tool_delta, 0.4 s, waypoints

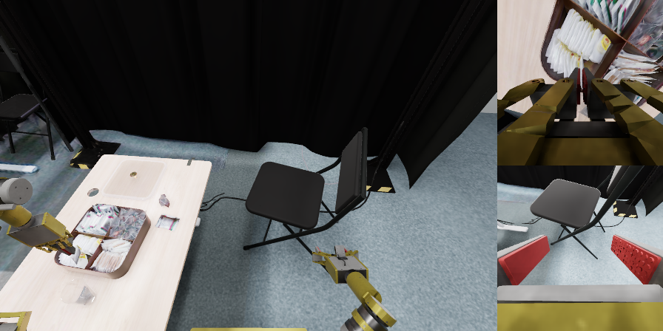R 290 832 369, 2 70 71, 100 -4 2, 83. L -612 785 343, 2 100 4, 95 -3 32, 3. Base. Camera 890, 0 73 69, 100 0 0

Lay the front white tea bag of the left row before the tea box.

R500500500500500500500 L482558461482515479497 B500500500
